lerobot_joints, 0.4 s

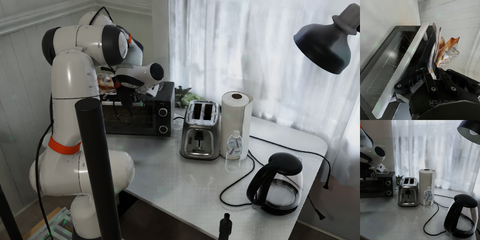R joints 37 24 -13 -113 93 141 -30, 614 377 222, 27 77 -58, 20 55 81, 20. Camera -408 -518 923, 73 42 -54, 50 -87 0
{"j1.pos": 36.6, "j2.pos": 23.6, "j3.pos": -13.1, "j4.pos": -112.8, "j5.pos": 92.9, "j6.pos": 141.0, "j7.pos": -30.3, "grip.pos": 23}

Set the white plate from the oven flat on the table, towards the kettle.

{"j1.pos": 37.0, "j2.pos": 24.3, "j3.pos": -13.0, "j4.pos": -112.2, "j5.pos": 92.9, "j6.pos": 141.6, "j7.pos": -30.5, "grip.pos": 23}
